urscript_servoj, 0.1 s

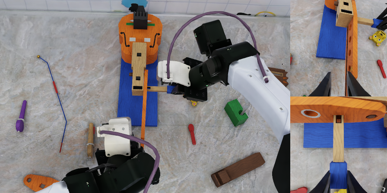R joints 20 115 95 -50 -24 -67, 408 -85 114, 16 48 -86, 99 -2 17, 19. L joints -65 83 49 -15 -44 -53, 258 34 143, 83 -13 -54, -1 -98 21, 18. Camera 1 8 841, 47 -2 -88, 1 -100 2
servoj([0.3507, 2.0012, 1.6556, -0.8764, -0.4263, -1.1730]) # right
rq_move(204) # right
servoj([-1.1387, 1.4538, 0.8632, -0.2577, -0.7690, -0.9227]) # left
rq_move(205) # left

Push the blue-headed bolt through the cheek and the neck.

rq_move(255) # right
servoj([-0.8540, 1.5019, 0.8298, -0.1704, -0.2410, -0.8621]) # left
rq_move(213) # left
